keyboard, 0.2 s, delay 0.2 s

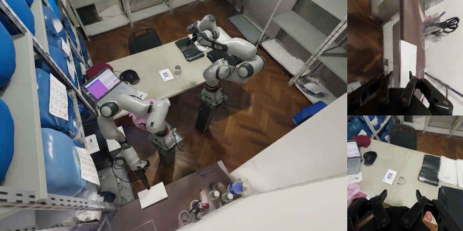R 151 1051 1328, -33 88 33, 71 1 70, 89. L -192 1421 172, 44 57 -69, 22 -82 -53, 55. Camera 1440, 0 87 49, 100 0 0

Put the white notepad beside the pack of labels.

-
